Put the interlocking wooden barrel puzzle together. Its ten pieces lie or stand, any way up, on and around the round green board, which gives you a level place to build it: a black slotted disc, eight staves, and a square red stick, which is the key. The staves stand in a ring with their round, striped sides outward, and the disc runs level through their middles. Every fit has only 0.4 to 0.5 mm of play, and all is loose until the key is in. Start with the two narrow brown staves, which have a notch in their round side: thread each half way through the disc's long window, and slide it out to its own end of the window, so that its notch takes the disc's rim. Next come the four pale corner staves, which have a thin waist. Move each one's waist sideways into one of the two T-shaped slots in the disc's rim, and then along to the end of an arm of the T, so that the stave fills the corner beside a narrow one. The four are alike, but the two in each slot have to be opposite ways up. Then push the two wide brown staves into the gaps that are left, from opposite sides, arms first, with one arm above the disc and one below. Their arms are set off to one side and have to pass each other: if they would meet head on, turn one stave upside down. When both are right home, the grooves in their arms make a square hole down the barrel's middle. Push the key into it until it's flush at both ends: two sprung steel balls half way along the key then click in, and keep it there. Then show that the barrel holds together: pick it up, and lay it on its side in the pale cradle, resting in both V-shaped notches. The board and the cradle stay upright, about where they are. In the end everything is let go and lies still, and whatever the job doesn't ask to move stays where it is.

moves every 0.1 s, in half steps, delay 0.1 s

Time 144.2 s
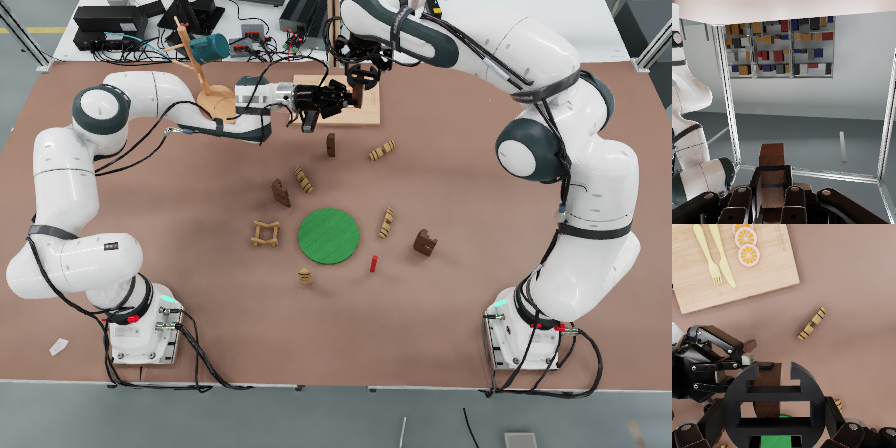C563 R512689456500600500596500473083e586628364 L511706456595479475525499597021e358673408

hold
hold
L496504502
L496506502
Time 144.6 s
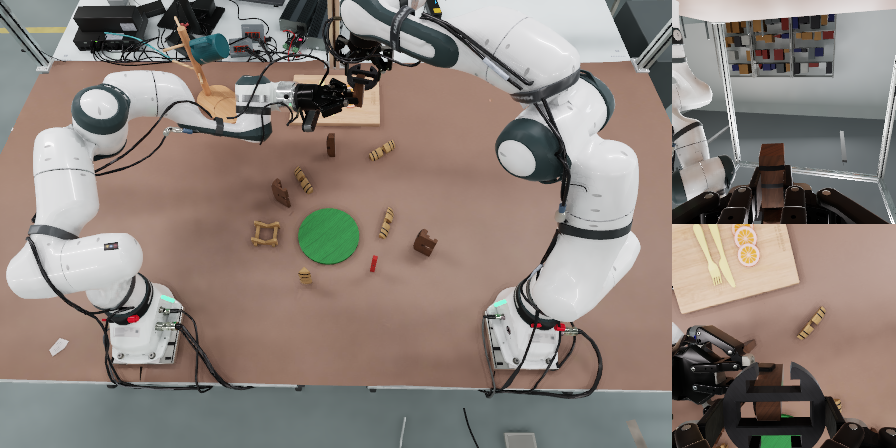C563 R512689456500600500596500473083e586628364 L511705456595479475525499597021e358673408

L496506500
L496504500
L496504500
L496500500
L498494500
L498482500
L498472500
L498462500
L498458498
L500456498
L500458498498498502490
